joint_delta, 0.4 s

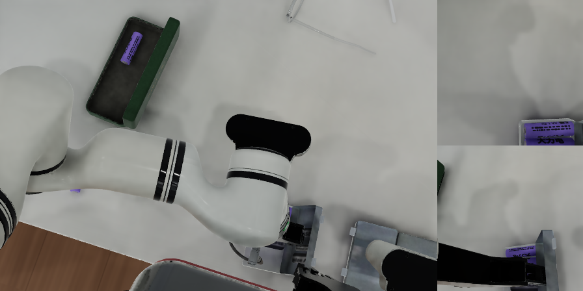R joints -17 99 -139 -122 -158 -54 222, 180 -79 59, 32 46 -83, 6 -88 -46, 9. L joints -60 -119 145 79 130 76 -269, 222 -20 28, 1 -10 -99, 5 -99 10, 54. Camera 96 16 1017, 22 6 -97, 28 -96 0

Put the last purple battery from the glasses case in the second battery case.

R500500500500500500500494 L520590478618465549504499
